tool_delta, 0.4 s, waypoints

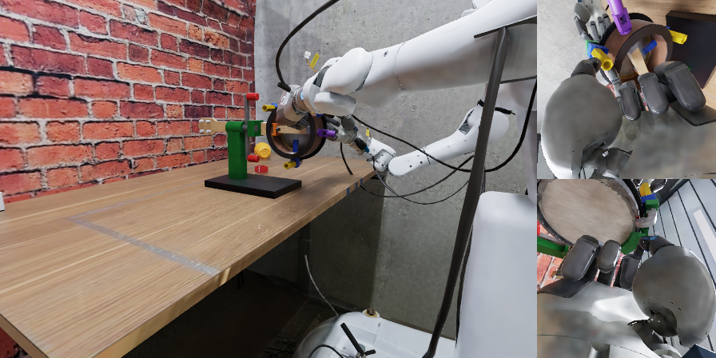R 176 -9 932, -48 -22 -85, 85 15 -51, 0, tips -52 -162 219, -56 -166 222, -30 -140 134, -6 -137 139, 10 -146 127. L 119 -11 821, 60 29 74, -80 30 53, 15, tips -55 158 215, -55 182 216, -28 153 120, -7 157 116, 12 161 110. Camera 242, 0 22 98, 100 0 0

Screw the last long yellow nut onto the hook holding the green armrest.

R500500500500500500500t499501501i500500500m500500500 L502503505494500518485t500500500i500499500m500500500r500500500
